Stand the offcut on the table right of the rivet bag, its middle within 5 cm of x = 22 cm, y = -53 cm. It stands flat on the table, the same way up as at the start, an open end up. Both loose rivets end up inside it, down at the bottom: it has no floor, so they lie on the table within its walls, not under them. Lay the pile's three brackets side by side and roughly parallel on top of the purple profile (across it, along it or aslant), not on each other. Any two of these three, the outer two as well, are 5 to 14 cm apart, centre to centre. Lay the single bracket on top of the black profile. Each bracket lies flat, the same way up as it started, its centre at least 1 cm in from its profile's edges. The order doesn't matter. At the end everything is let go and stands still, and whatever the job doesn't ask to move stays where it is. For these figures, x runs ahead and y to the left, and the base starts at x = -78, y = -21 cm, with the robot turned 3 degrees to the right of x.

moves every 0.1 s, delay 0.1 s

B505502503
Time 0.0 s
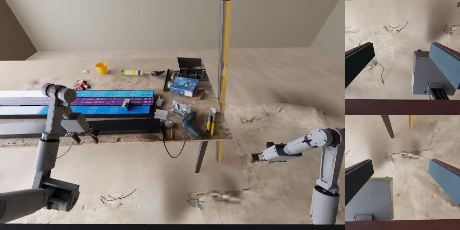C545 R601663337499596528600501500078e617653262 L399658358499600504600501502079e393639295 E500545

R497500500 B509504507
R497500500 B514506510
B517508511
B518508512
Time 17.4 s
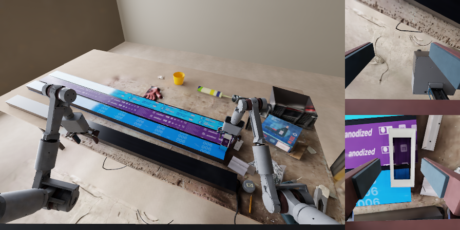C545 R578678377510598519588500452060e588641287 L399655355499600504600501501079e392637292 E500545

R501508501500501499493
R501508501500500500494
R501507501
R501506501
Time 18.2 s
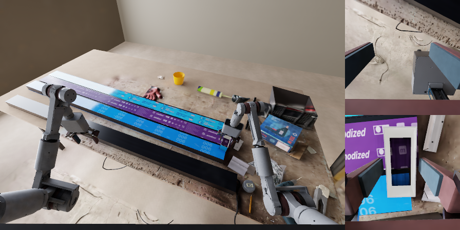C545 R579683378511598519587500451054e589641286 L399655355499600504600501501079e392637292 E500545

R500501500500500499460
R500500500500500500460
R500500500500500500460
R500500500500500500460
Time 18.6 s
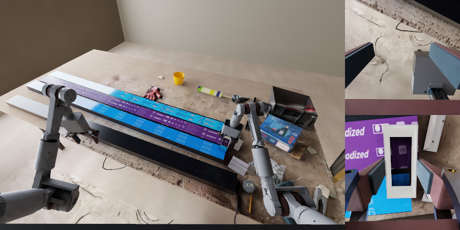C545 R579684378511598519587500451042e589642286 L399655355499600504600501501079e392637292 E500545

R500500500500500500460
R500500500500500500460
R500494500
R500489500
R500489500
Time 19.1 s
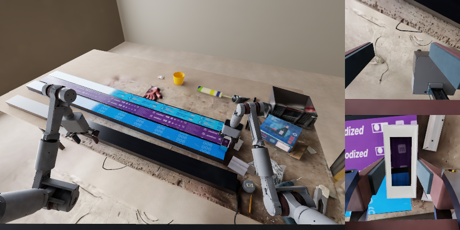C545 R579683377511598518587500451042e589641286 L399655355499600504600501501079e392637292 E500545

R500493501
R500498501
hold
hold
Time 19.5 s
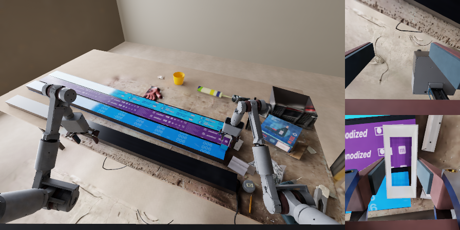C545 R579680378511598518587500451042e589641287 L399655355499600504600501501079e392637292 E500545

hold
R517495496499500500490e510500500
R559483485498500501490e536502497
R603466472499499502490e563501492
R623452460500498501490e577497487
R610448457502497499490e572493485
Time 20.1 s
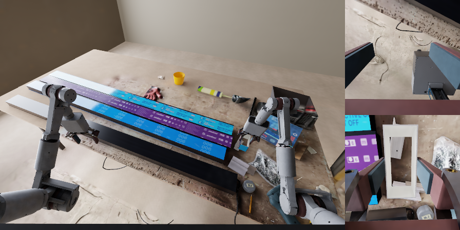C545 R608670369508598516589501454040e605641285 L399655355499600504600501501079e392637292 E500545

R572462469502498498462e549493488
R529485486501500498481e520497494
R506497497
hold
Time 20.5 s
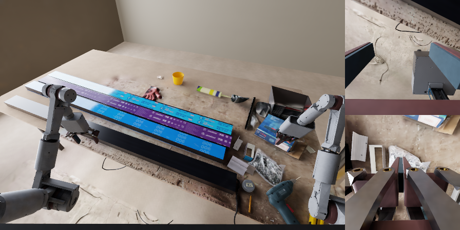C545 R632657358509598518590500456000e624639281 L399655355499600504600501501079e392637292 E500545

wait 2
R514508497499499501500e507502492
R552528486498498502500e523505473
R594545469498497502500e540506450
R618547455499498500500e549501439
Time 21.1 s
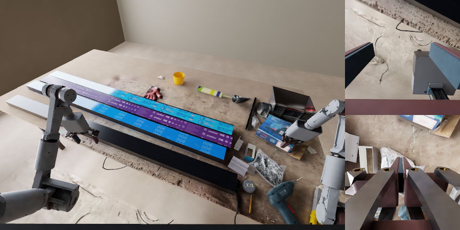C545 R646665355506598518592502460000e629640274 L398655355499600504600501501079e392637292 E500545

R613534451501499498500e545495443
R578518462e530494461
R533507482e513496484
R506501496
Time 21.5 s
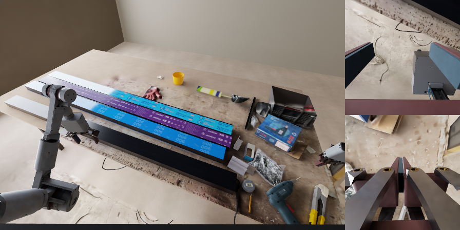C545 R684677339508598519592500462000e644639255 L399655355499600504600501501079e392637292 E500545

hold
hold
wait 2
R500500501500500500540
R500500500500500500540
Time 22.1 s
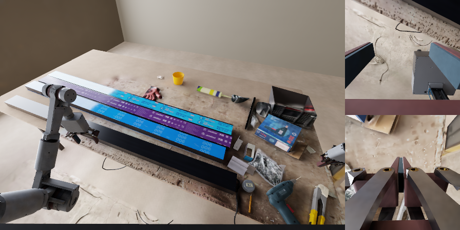C545 R685677339508598519592500462003e645638254 L399655355499600504600501501079e392637292 E500545

R500500500500500500540
R500501500500500500531
R500500500500500500518
R500500500500500500509
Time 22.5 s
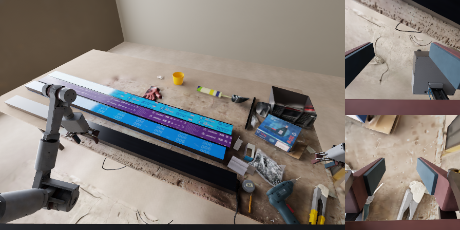C545 R685677339508598519592500462052e645638254 L399655355499600504600501501079e392637292 E500545

hold
hold
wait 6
R495501503e499501501
R479504512e495502505
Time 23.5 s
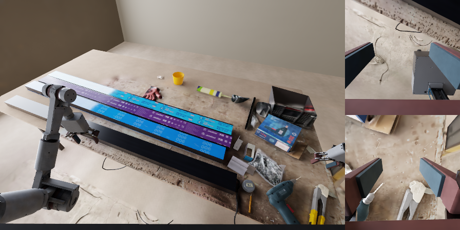C545 R684677339508598519592500462056e644639255 L399655355499600504600501501079e392637292 E500545

R459507524499502501500e491503512
R441508532e487504518
R427508537500501501500e484504521
R418508536500502501500e482503523
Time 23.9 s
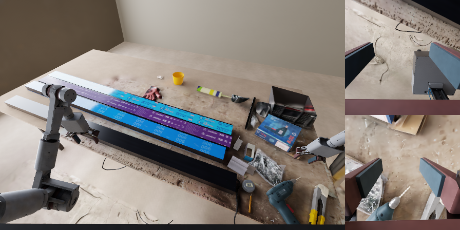C545 R665680349507598518591501459056e641640260 L399655355499600504600501501079e392637292 E500545

R415507533e482502525
R417505527500501499500e483501525
R424504521e484500523
R436503515501500498500e487499519
